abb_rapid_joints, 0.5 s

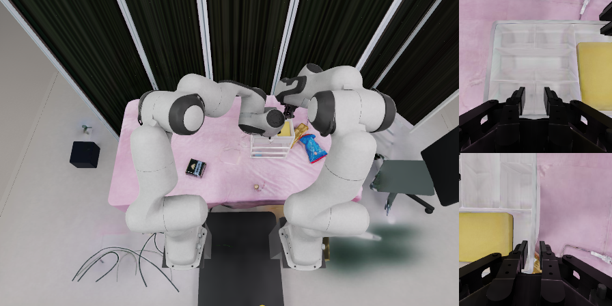R joints -10 27 9 -121 11 145 -145, 579 -230 241, -1 18 -98, 100 -1 -1, 17. L joints 6 34 -46 -124 78 145 -143, 468 -118 243, 37 0 -93, 0 -100 0, 26. Camera -193 35 1323, 45 2 -89, 1 -100 -2
T_ROB_R: MoveAbsJ [-9.5,26.5,9.1,-120.5,11.3,145.5,-145.3], vmax, fine, tool0;
T_ROB_R: g_MoveTo 16.7;
T_ROB_L: MoveAbsJ [6.0,34.5,-45.7,-124.0,77.9,144.8,-143.2], vmax, fine, tool0;
T_ROB_L: g_MoveTo 26.1;

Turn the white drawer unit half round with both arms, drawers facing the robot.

T_ROB_R: MoveAbsJ [-9.3,27.6,9.0,-120.5,11.1,146.7,-145.1], vmax, fine, tool0;
T_ROB_R: g_MoveTo 17.3;
T_ROB_L: MoveAbsJ [5.4,35.5,-45.1,-123.2,78.8,144.8,-143.7], vmax, fine, tool0;
T_ROB_L: g_MoveTo 26.2;
